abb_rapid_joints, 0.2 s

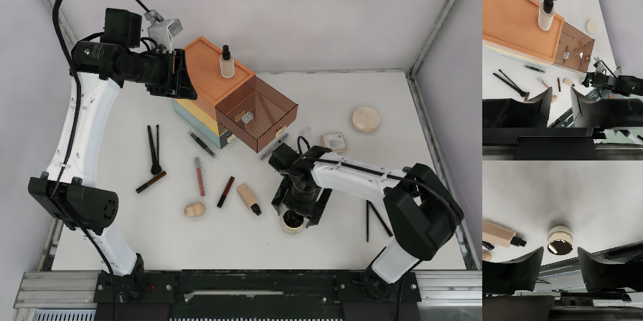R joints 43 93 57 -53 4 70, 179 -111 56, 8 -4 -100, -46 -89 0, 75. L joints -11 101 121 -70 28 -1, 374 153 339, 46 -58 -67, -45 -80 38, 39. Camera -173 7 949, 51 3 -86, 0 -100 -3
T_ROB_R: MoveAbsJ [43.1,93.2,57.5,-52.6,4.5,70.1], vmax, fine, tool0;
T_ROB_R: g_MoveTo 75.0;
T_ROB_L: MoveAbsJ [-11.3,101.3,121.4,-70.2,27.9,-1.0], vmax, fine, tool0;
T_ROB_L: g_MoveTo 39.3;

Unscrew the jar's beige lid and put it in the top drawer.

T_ROB_R: MoveAbsJ [43.0,94.2,57.3,-51.5,4.4,69.1], vmax, fine, tool0;
T_ROB_R: g_MoveTo 76.3;
T_ROB_L: g_MoveTo 39.5;
